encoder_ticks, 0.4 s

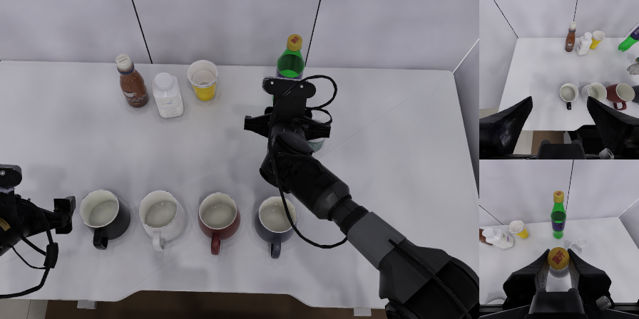R joints 42 102 -81 -48 48 69, 422 -104 243, 74 -8 -67, -9 -100 3, 29. L joints 0 48 -47 0 55 0, 227 308 264, 60 1 -80, 1 -100 0, 99. Camera 17 -29 947, 40 1 -92, 4 -100 0
2531,3204,1128,1503,2595,2835,29,2047,2597,1514,2049,2676,2051,99

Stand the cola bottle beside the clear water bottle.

2532,3188,1107,1505,2597,2829,0,2047,2597,1514,2049,2676,2051,100
